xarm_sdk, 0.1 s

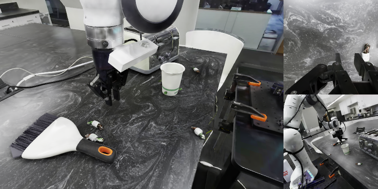R 552 268 83, 0 1 -100, 18 98 1, 29. Camera 305 581 385, 35 -73 -59, -90 -43 0
arm.set_servo_cartesian([552.5, 267.9, 82.7, 179.2, -0.2, 169.7])
arm.set_gripper_position(284)

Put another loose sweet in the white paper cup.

arm.set_servo_cartesian([573.8, 300.3, 67.6, 179.5, -0.6, 168.8])
arm.set_gripper_position(291)
